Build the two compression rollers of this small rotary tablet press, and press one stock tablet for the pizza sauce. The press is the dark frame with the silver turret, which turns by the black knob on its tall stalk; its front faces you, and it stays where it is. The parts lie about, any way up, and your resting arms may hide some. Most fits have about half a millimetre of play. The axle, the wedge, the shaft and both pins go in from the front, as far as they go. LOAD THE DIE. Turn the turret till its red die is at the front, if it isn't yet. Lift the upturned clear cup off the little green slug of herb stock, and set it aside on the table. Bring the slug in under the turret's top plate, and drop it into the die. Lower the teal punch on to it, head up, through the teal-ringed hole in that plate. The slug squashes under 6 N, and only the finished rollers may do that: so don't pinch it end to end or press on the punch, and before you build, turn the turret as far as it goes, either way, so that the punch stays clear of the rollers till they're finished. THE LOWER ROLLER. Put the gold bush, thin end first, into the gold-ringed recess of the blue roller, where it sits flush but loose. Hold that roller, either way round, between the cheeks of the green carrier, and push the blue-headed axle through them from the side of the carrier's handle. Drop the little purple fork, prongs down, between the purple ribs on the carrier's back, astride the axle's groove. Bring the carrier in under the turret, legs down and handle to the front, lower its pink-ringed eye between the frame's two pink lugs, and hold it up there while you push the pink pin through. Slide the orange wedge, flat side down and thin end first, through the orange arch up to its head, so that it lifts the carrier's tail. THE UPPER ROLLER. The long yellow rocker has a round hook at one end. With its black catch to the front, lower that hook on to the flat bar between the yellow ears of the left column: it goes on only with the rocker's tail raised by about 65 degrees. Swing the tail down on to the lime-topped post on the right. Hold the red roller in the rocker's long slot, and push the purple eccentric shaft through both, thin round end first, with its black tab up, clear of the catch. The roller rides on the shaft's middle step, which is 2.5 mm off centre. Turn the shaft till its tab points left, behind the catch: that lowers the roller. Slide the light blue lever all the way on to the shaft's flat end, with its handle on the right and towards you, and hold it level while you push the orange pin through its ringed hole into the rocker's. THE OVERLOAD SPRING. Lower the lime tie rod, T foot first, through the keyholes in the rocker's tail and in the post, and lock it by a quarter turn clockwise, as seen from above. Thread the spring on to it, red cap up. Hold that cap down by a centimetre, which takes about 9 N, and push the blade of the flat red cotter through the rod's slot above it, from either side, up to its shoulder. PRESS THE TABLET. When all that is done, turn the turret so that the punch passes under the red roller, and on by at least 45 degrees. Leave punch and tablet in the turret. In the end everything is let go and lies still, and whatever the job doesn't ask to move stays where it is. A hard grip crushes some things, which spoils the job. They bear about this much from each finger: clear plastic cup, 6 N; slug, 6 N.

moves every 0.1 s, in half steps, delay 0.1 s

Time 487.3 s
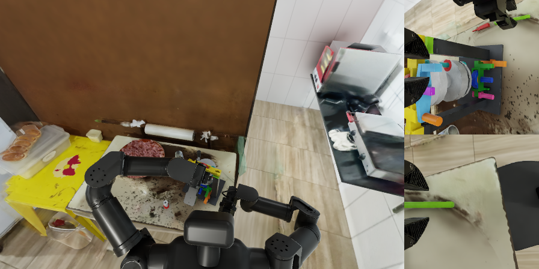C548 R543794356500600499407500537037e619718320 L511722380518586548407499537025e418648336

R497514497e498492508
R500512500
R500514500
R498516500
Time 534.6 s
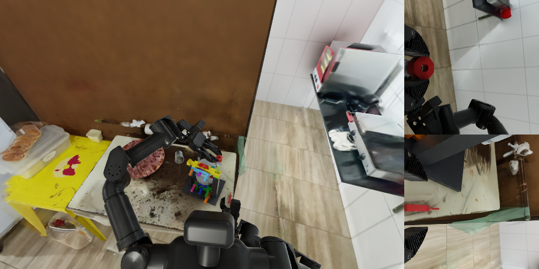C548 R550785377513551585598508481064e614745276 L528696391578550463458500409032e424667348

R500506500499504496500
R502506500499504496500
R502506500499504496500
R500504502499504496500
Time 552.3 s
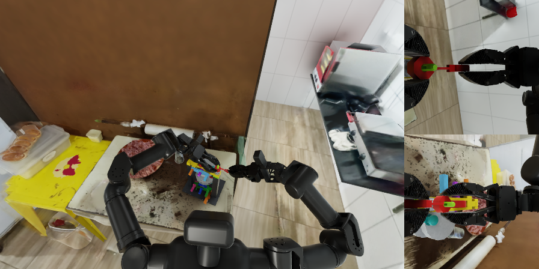C548 R541713384421550536542501591012e637703299 L528719391579549464458502409032e421679349

R495500505 L496516499
L497516497
L496516499
L497516497
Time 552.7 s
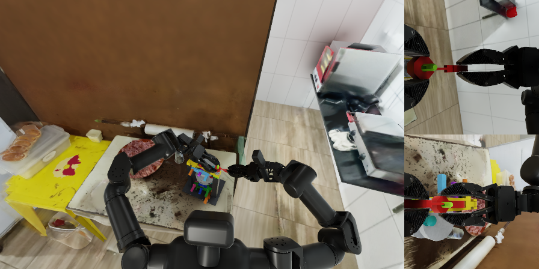C548 R540713385421550536542500591012e636704301 L528719391579549464458502409032e421679349

L496516499
L497516497
L496516499
L496516499
L496516499
L497516497
L497516497
L496516499
L497516497
L496516499
L497516497
R496500501 L496516499
R493500503 L499516498
R493500503 L496516499
R491500504 L496516499
R489500504 L497516497
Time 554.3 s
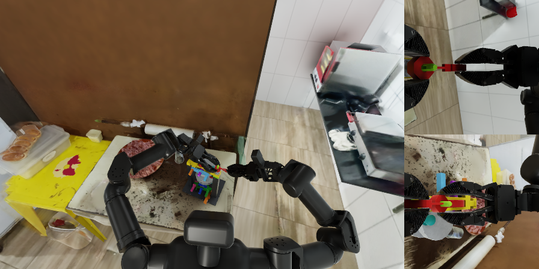C548 R539713385421550537542500591012e635705302 L528719391579549464458502409032e421679349

R489498504 L497516497
R489498504 L496516499
R493498503 L497516497
L496516499
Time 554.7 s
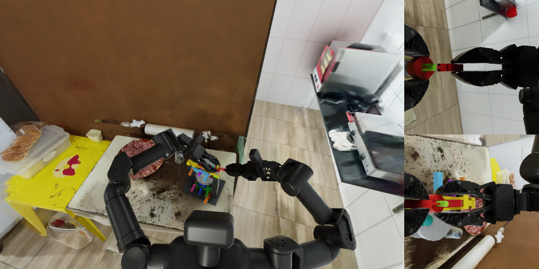C548 R537713386421550537542500591012e634706304 L528719391579549464458502409032e421679349

L496516499
L496516499
L497516497
L497516497
L496516499
L497516497
L496516499
L496516499
L496516499
L497516497
L497516497
R493500503 L496516499
R488500506 L497516497
R487500505 L496516499
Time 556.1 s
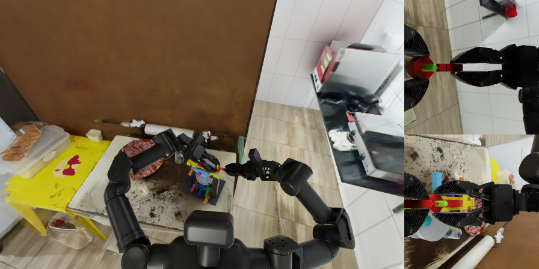C548 R536713387421550536542500591012e633706305 L528719391579549464458502409032e421679349

R488500506 L496516499
R487500505 L496516499
R487500505 L497516497
R491500502 L497516497
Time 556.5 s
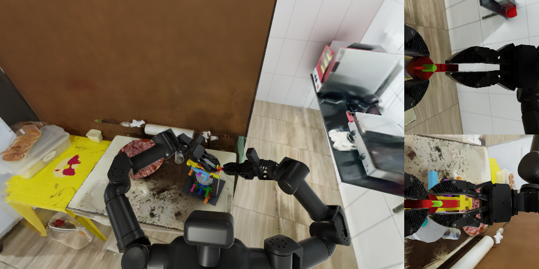C548 R534713388421550537542500591012e632707308 L528719391579549464458502409032e421679349

L496516499
L499516498
L499516498
L499516498
L499516498
L499516498
L499516498
L499516498
L499516498
L499516498
L499516498
L499516498
L499510498
L500504498
L500498500500500502490
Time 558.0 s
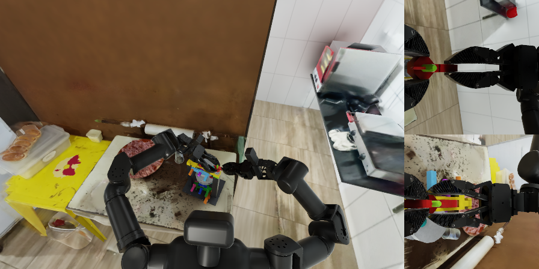C548 R533713388421550537542500591012e631707309 L528719391579549464458501409032e421679349

L500494500
L500498500500500500514
L500500498500500500514
L502502499500500500512
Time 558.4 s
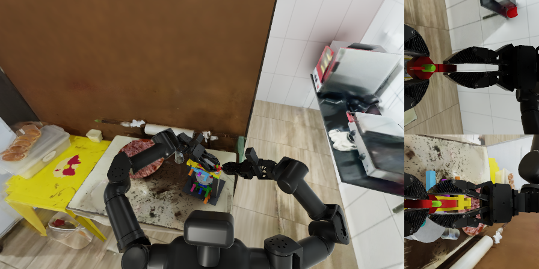C548 R533713388421550537542500591012e631707309 L527718391579550464458501409036e421678349

L500500500500500500505
hold
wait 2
L491494504
L482488508
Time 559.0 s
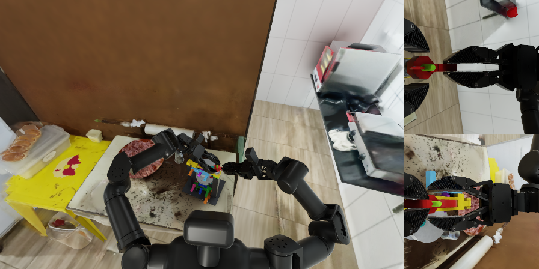C548 R533713388421550537542500591012e631707309 L527718391579550464458501409044e421678349

R500500500 L476484515
L478482513
R500500500498500500514 L478482507
R500500500498500500512 L477482501499498498500
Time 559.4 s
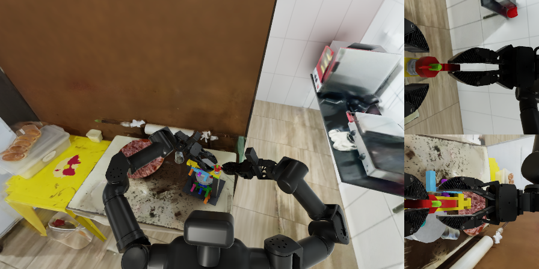C548 R533713388421550537542500591012e631707309 L523716392579550464458501409044e420678348

R500500500500500500510 L476482498
R503496503 L474484496497498497500
R503496503 L474482496
R503498503 L476482497499498498500
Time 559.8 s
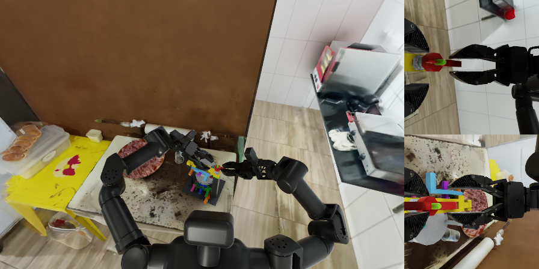C548 R532713387421550536542501591022e631707309 L518714392580548464459500409044e416678346

R508496502 L480484489497498497500
R513492499 L479486483495496497500
R513490495 L480488479495496497500
R514490493 L480488479495496497500
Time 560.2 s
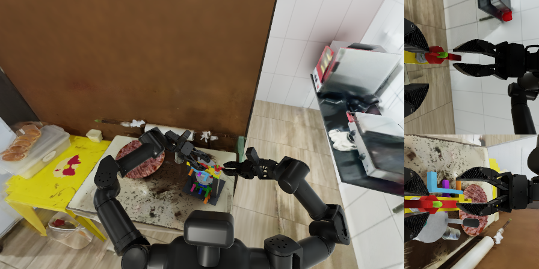C548 R534712387421550536542501591022e632707308 L513711390582545464461498408044e411678343

R512492493 L480488479495496495500
R512492494 L480488481495496495500
R512492493 L482488481495498497500
R507488497500498498520 L482490479495498497500
